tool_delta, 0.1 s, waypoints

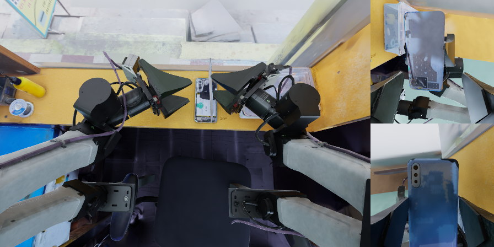R 74 431 201, -70 14 71, 6 99 -13, 73. L -11 408 174, 84 12 53, 7 -99 11, 86. Camera 578, -2 97 22, 100 2 0

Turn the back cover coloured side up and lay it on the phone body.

R509539507466523468459 L586569442501537523501
